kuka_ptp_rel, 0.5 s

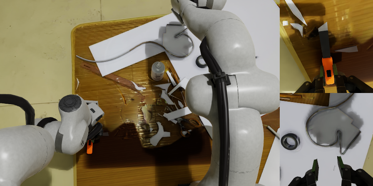R joints 4 41 -9 -77 7 118 -128, 734 -308 146, 0 0 -100, 83 56 0, 46. L joints -8 -5 -16 -169 -11 155 -10, 258 166 37, -17 1 -99, -4 -100 0, 21. Camera 80 -37 1098, 34 -2 -94, -5 -100 0

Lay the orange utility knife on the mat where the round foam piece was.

R: PTP_REL {A1 -0.14, A2 0.05, A3 0.15, A4 0.24, A5 0.14, A6 -0.10, A7 -0.13}
R: GRIP(46.4)
L: PTP_REL {A1 -0.70, A2 -2.61, A3 -0.38, A4 0.96, A5 -0.65, A6 -3.52, A7 -0.61}
L: GRIP(0.0)
